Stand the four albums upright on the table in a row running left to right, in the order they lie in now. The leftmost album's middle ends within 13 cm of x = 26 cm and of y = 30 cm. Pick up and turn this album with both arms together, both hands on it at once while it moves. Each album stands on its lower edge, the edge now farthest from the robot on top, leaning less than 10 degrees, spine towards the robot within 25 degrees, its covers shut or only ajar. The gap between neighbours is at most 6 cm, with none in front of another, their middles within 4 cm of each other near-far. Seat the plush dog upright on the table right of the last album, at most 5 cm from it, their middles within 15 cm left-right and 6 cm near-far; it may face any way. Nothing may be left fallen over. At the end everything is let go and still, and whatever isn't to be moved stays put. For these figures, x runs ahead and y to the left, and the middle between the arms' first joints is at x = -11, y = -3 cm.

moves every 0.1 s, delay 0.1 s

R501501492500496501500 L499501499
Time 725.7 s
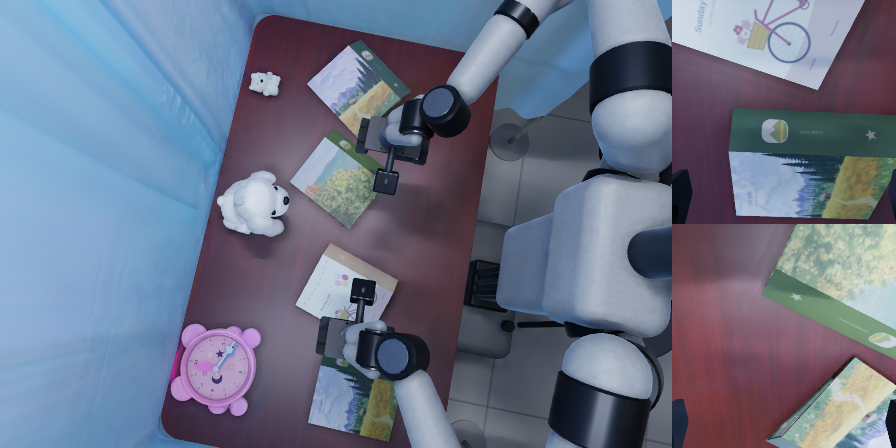C581 R526729328502600500402502521089e587641371 L506730235501600496599498484089e548641175

R500503484501491503500 L501502499
R502505466502482504491 L500504497501501498500
R502505454502476506491 L499505496501501497500
R503505444501472506487e468500486 L499507493501500497500e501493502
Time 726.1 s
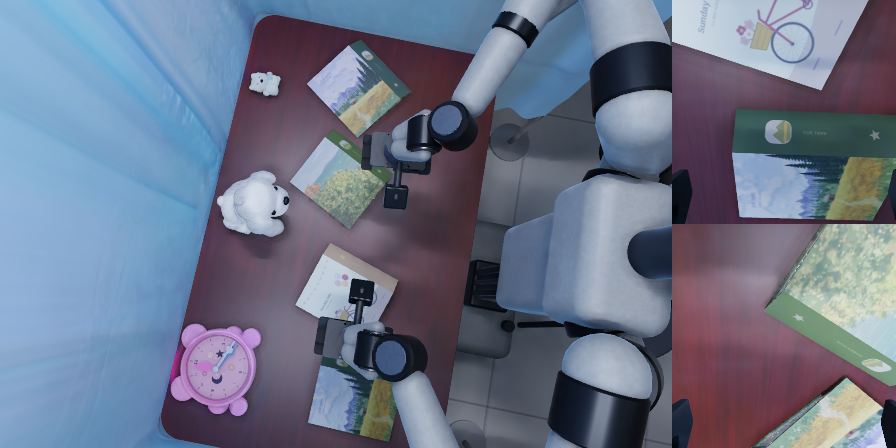C581 R528731320498600502400498504082e584642370 L505730234501600497599499483089e548641175

R502506442502471507492e461499481 L501508493502500496500e501492502
R496504443503470510488 L497507494502501497500
R495505443503470511492 L495507495502502497500
R499507443503470509489 L496510492502501496500
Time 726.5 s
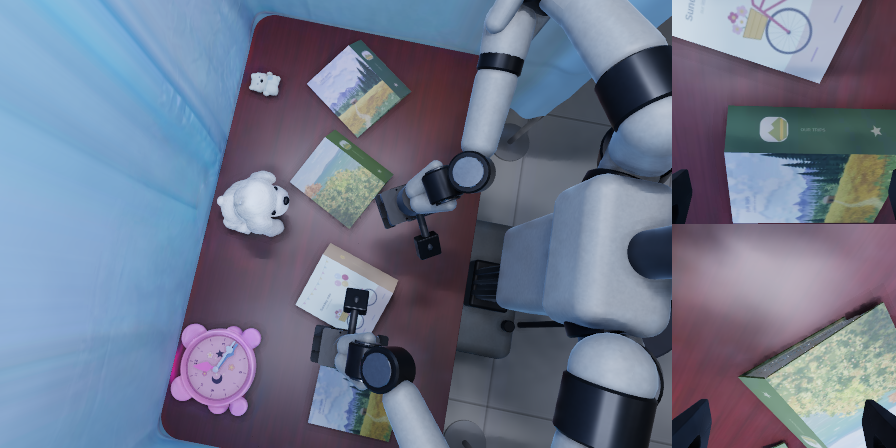C581 R531734297489599503407491463066e569644362 L503734231505600498598495483089e549639175

R500507443503470509493 L499512490502501495500
R500506443504470509488 L500514489503501494500
R502507444505470508492e459500452 L498515487503501493500
R502507445505470509489 L498515486502501493500
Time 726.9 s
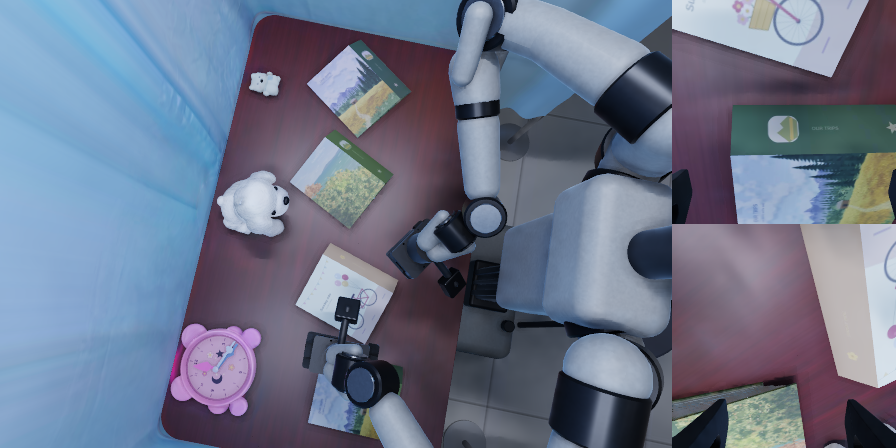C581 R532737275477597501432485428050e553646348 L500738227510599502598491481089e548640174

R502507445504470510493 L499515487502501493500
R503509445505470509488 L499515489503501493500
R503510445505471509492 L498515490503501494500
R503511444505471509488 L499514492503502494500
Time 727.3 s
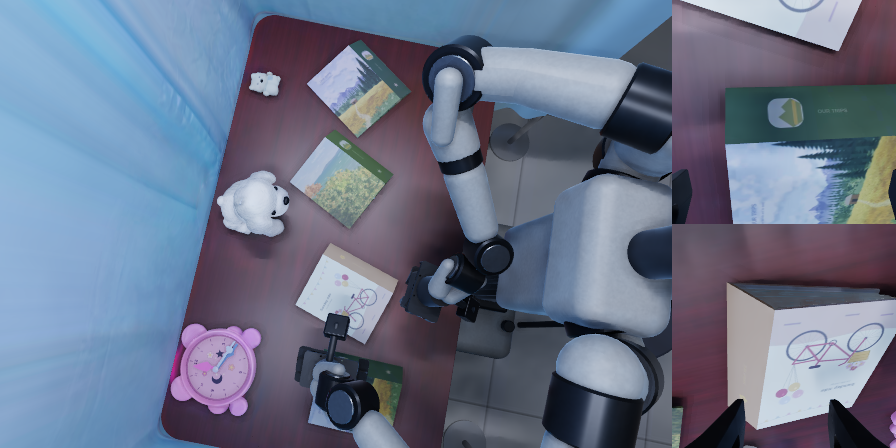C581 R534741253466594496470485406035e541646327 L497744220517598504597484481089e548643174

R504512445505470509492 L500513493503502494500
R504514444505470509489 L500512494503501495500
R504515444505471509493 L501511495503501495500
R504516442504471508489 L501509496502501495500
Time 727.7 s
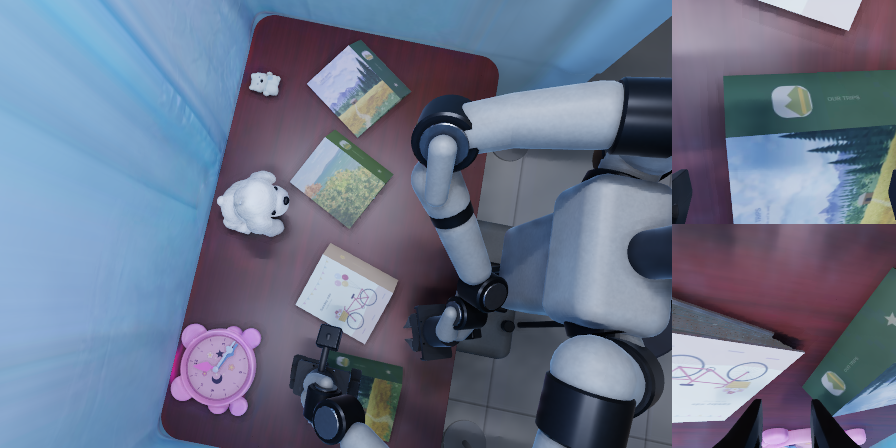C581 R534747233458590489513493401019e536648307 L495748216523597506595479479089e546646174

R507517440504471508492 L501508497502501496500
R507516443503473507493 L501507499502501497500
R509513445502474506500e507524471 L502506499502501497500
R507508458500481504494e505525486 L503504500502501497500
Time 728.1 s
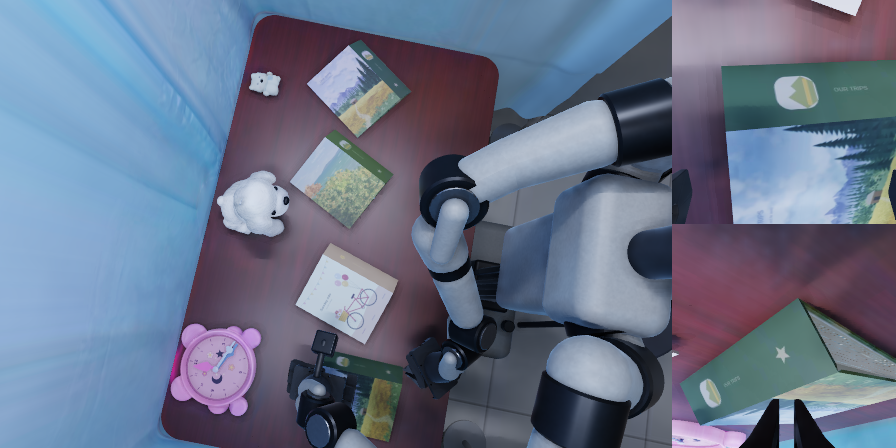C581 R535755212455587479550506414005e538652289 L494751214526596508595476478089e545648175

R506507473500489502500 L503503500501501497500
R502504487500494501500 L503503502
R502499491e501506500 L503502503
R502498493e500506502 L503501503
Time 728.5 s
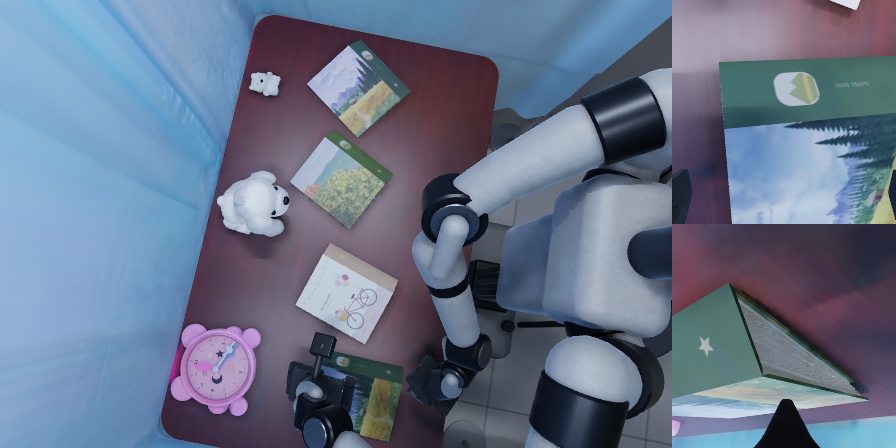C581 R536758204455586474563509422000e539657285 L494752213528596508594475478089e545649175

R500499496 L504500502
R499499497 L504500502
R498499497 L503500502
R498499497 L503501501
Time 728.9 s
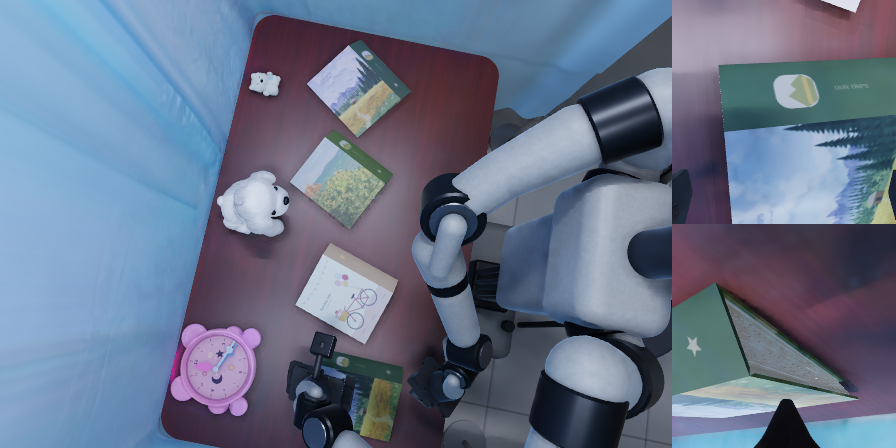C581 R537757203456586473563508423000e539658285 L494752213528596508594474478089e545649175

L502501501
hold
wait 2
R499504500 L501507500
R499508499 L502514500
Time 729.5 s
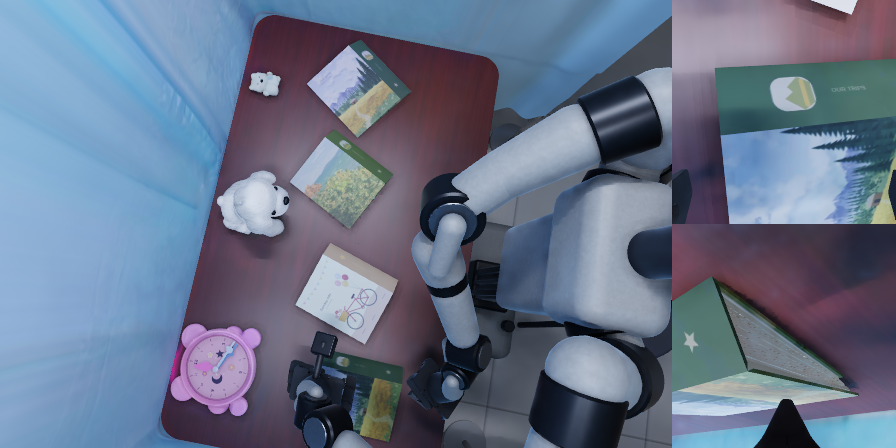C581 R537757203456585473563508422000e539659286 L495753213529595509594474477089e545650175

R500514498e502523506 L503521501
R503518497e503529508 L503525500
R502518499 L504521500
R499515500 L504517500
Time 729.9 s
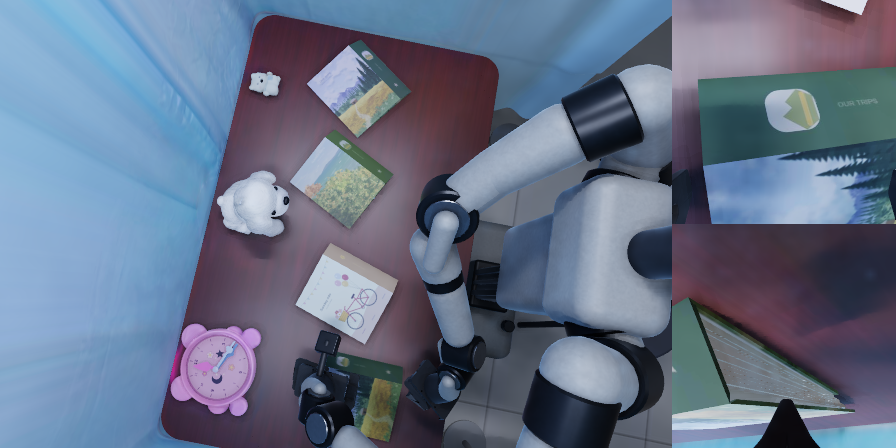C581 R536762201456585471563506423000e540666287 L497760213530595509593472477089e544654176

R496509501e503517507 L506508498
R493502500e501515511 L510504497
R493501502 L511501497
R498503505 L511501495
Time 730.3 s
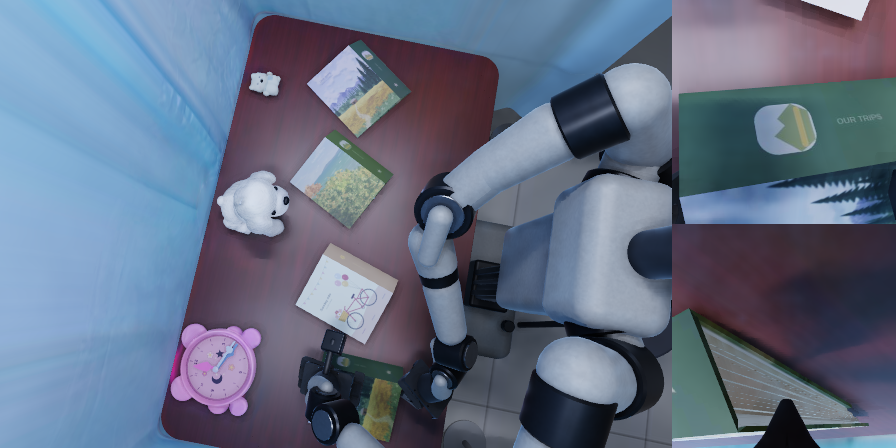C581 R534765201456585471563506423000e541672290 L499763214529595509594474476089e544655176

R491503504501502501500 L505499496499502500500
R484502504500504502500e502515511 L499498497499503500500
R479502504500505503500e503518513 L495491498500503501500
R478505509501506504500 L493484499501503503500
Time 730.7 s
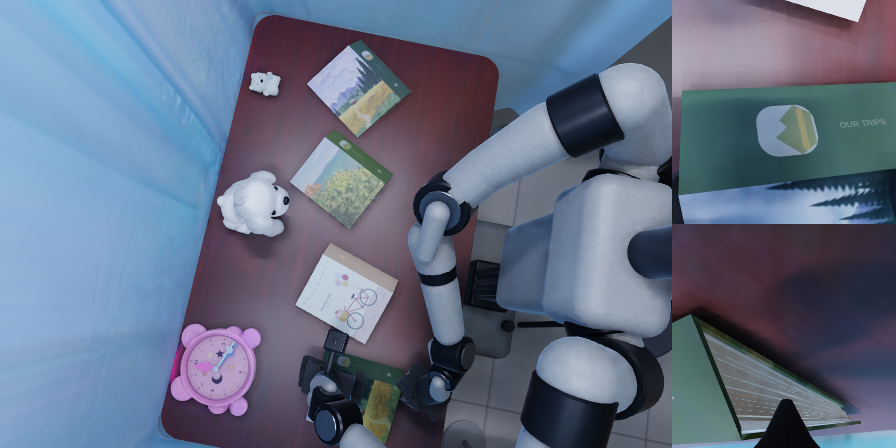C581 R532764200456585470563505422000e541675291 L499762214526596509594477474089e545653175

R486505509502503504500 L501478495500502504500
R491502506501502504500 L507474493500500505500
R496503505501502503500e504513507 L515472490501499506500
R498505504501502503500e505516508 L519471487501498506500
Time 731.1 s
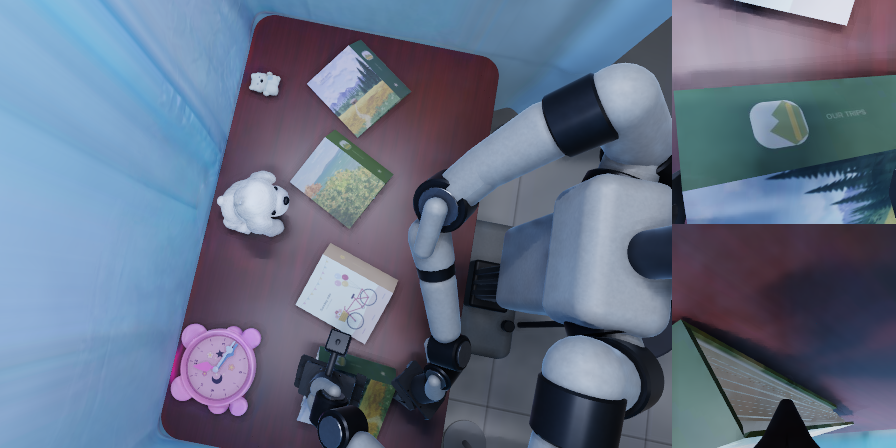C581 R529765200453583470561506421000e542678293 L498752215519598511594485469090e549646173

R500506505 L526472485501498506500
R500505504501501502500 L528473484501498507500
R499505504501501503500 L532474484501499506500
R498504504500501504500e505512505 L534475484501499506500
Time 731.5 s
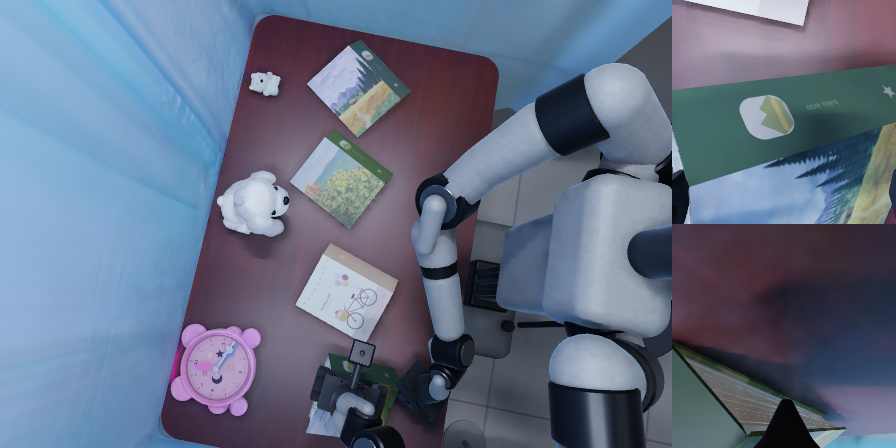C581 R532767200453583470561506421000e544682294 L506740212507599515595498469090e561632170

R496504504501502503500e505513506 L536477483500498503500
R497504505501503501500 L536478483
R497502504 L535482484
R497501503 L533485485
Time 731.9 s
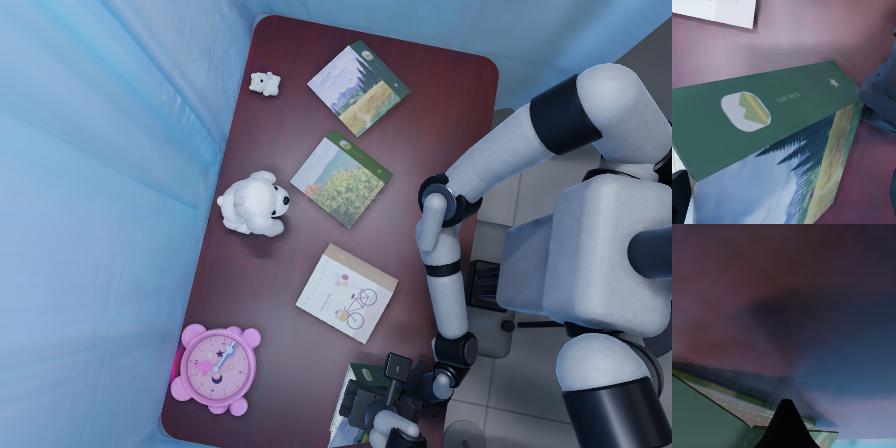C581 R533768200452582470561506421000e546686295 L519730208502599517595503469090e577620171

R498500502 L532490486
R499500501 L532492487
R500499500e504508503 L530496488
R501499500e505509504 L528498488e532496508
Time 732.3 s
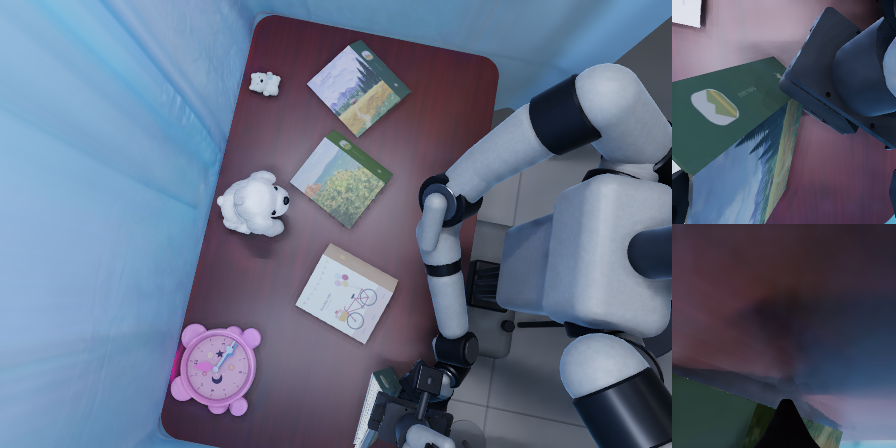C581 R533768200451582470560507420000e546687296 L531726204504599516595501469090e589613174

R503500501 L524500490e529501506
R504500500 L519500491
R503499499 L511501492
R503499499 L508501494
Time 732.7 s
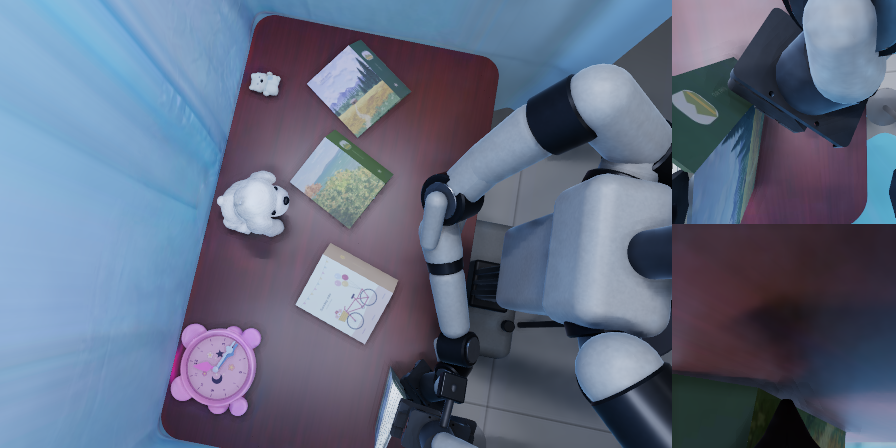C581 R533769200450582471559508420000e547689296 L540726201504599516595501470090e599612177

R502498499 L503501497
R501498499 L502501497e506503500
R501498499 Le505503499
R501498499 L498499498
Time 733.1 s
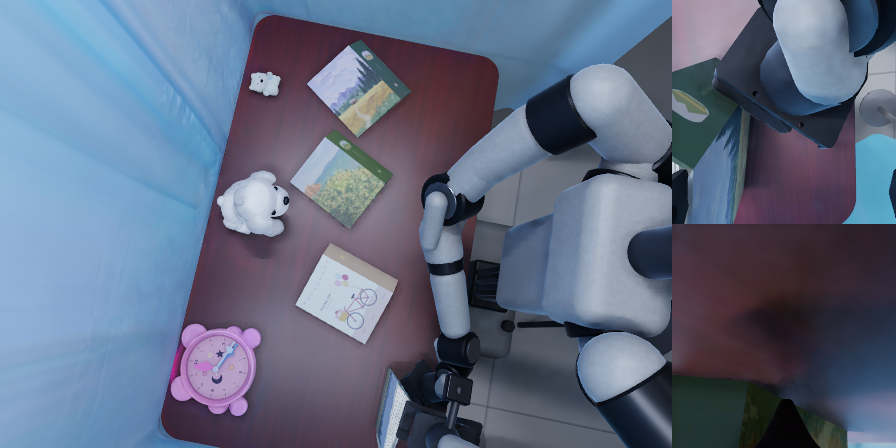C581 R534769200450582472559508420000e547689296 L542726200504599516596500471090e601612177

L497499498
L498499499
L498499499
hold
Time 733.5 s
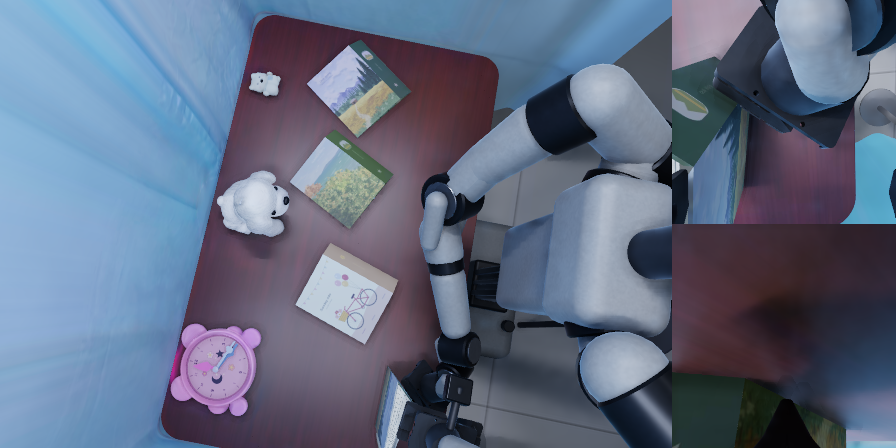C581 R534768200450582471559508420000e547689296 L542726200504599516596501471090e601612177

hold
hold
R505494500500499500514 L500492500
R509488499500499500505 L500484500
R511487506498494500507 L492484503500498501500
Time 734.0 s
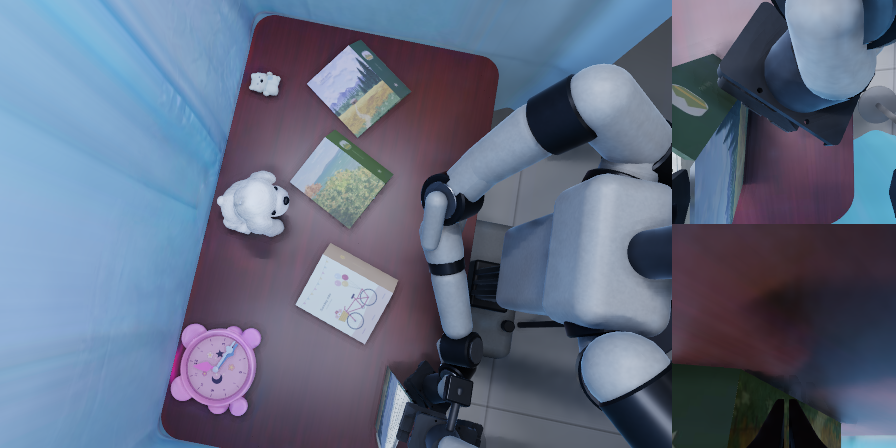C581 R535766199450581470560508420004e547688297 L542724200505599515595500470090e602612177

R510490517497490500500 L486489506500496500500
R507492530496483499523 L477495510500495500500e489510489
R505490536494478500520 L470499515501494500500e478513485
R494488539496476500532 L475509512501496500489
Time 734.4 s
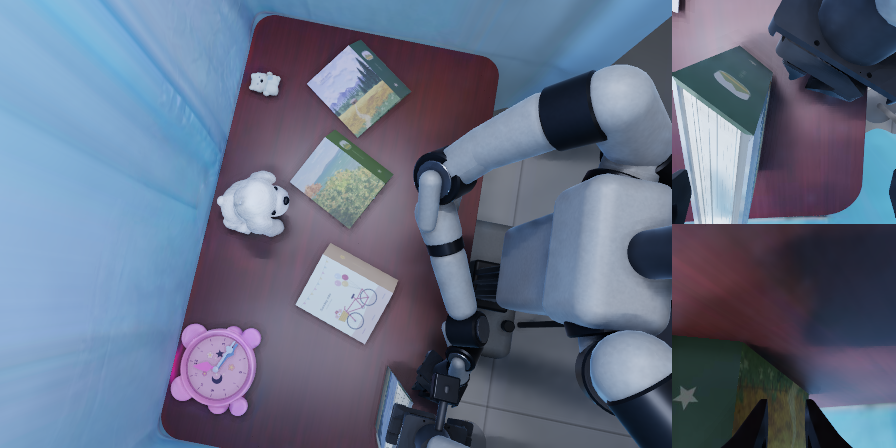C581 R541760205457579456574503433021e543681306 L535720202503599514597500477090e601614176

R485488538498476500523 L483518508500498500489
R479484533499476501530 L491524504500499500482
R478481527499477501520 L497527504501500500487
R482484518498482502518 L501522502501499500487
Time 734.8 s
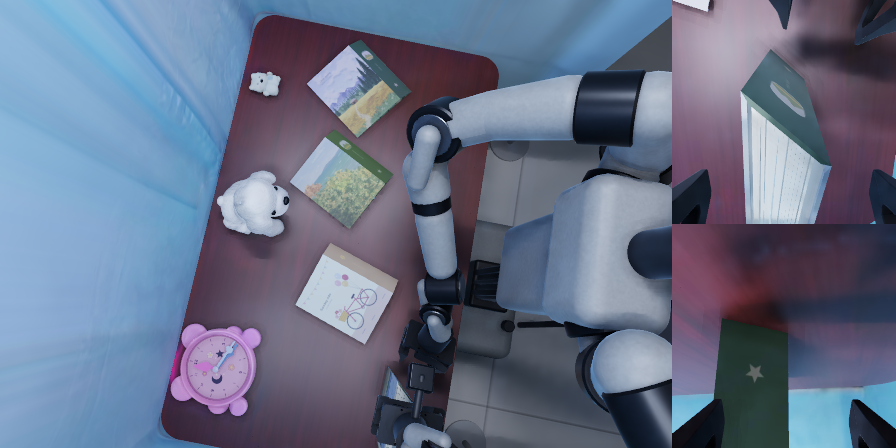C581 R539756218474577442591500459056e539666318 L528726204503599514598500479072e591617173

R486489510497487502509 L504517502501499499493
R490495492492493501500 L503509501501500499469
R489500479489497502500 L503505501500499499473
R491504470487499502490 L503503501500499500460
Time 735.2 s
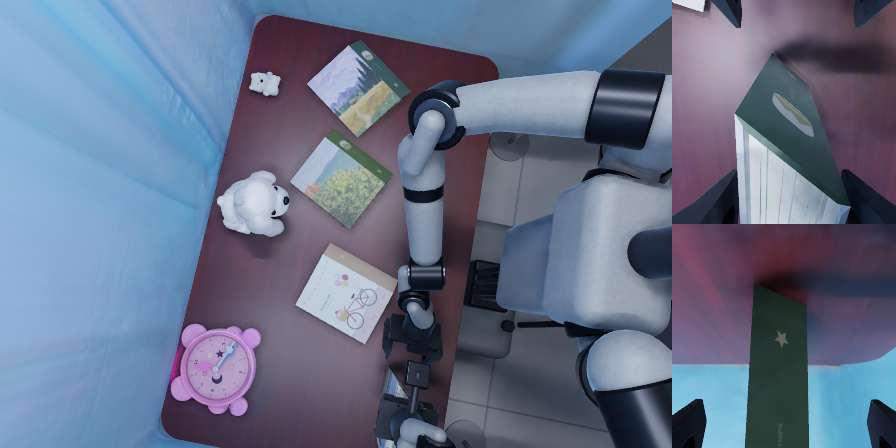C581 R532751220483571432598502478072e538660320 L528732204502599514598501479041e585619172

R497503461485498502490 L503503501500499500463
R499503467487498501491 L503502501501499499464
R500503476491499500500e501512481 L503502501501499499464
R501502488495499499471e498500484 L503502501
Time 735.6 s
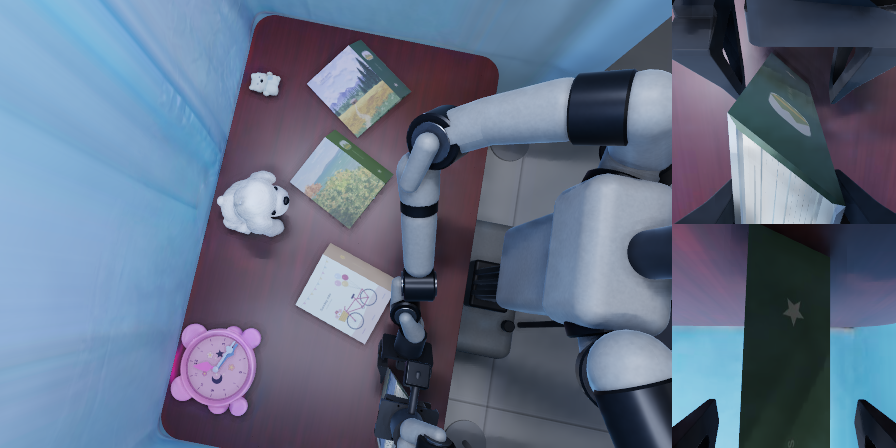C581 R529752208481557420598502478060e539670315 L528732204502599514598501479037e585619172

R500500494499499500472 L503501501
R498499498500499500476 L503501501
R501500498500499500485 L503502501
R502499497500499499486 L503501501
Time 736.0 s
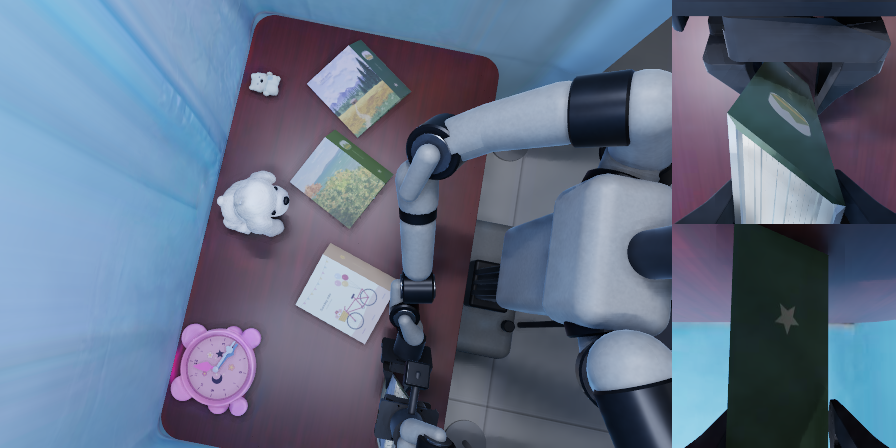C581 R529753206481555419598501478037e539670312 L528732204502599514598501479037e585619172

R502498497500499499486 L503501501
R502493497 L503497501
R501489497 L503492501
R501484499 L501486500
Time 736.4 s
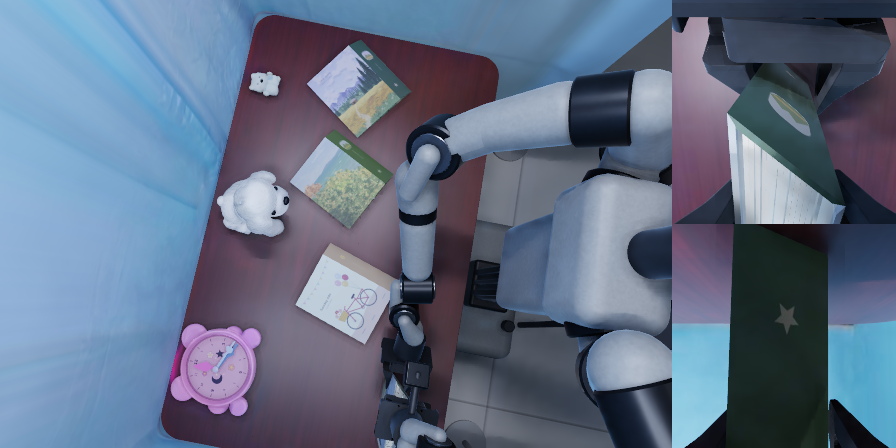C581 R529753206482556419598501479037e538668312 L528732204502599514598501480037e586619172

R499478498e496481500 L499480501
R496480498e496483500 L498483501e519500502
R495484497 L497487500e516502501
R496490498 L496491501
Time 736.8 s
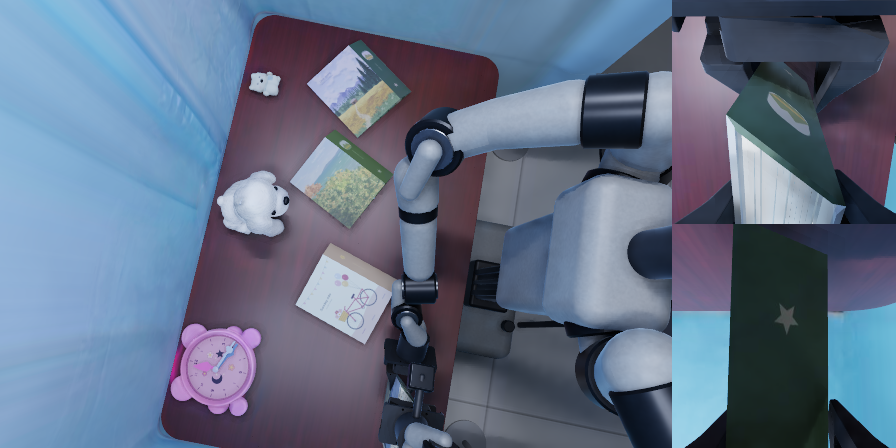C581 R531748206484557419598500481037e537663312 L530727204503599515598500481037e591618172

R494493498 L495495502
R496495498 L497497501
R497495498 L497497502
R497496498 L497497502
R497496498 L497497501
R497496498 L497498501
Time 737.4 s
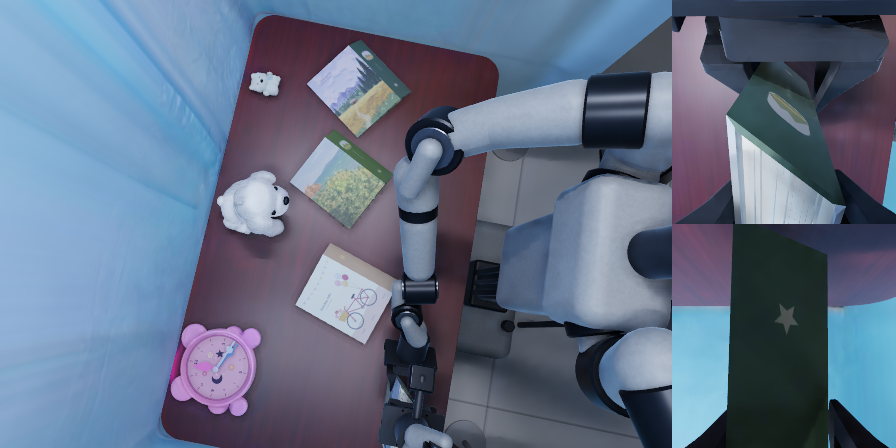C581 R530747206484557419598500481037e537662312 L529726204503599515598500481037e593618173

R497496498 L499499501
R498497498
R498497498
R499498498
R499498499
R499498499
R500498499
R500498499
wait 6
R497500499499505500490 L496500500500505500490
R493500500499509500490 L492501501500510500490
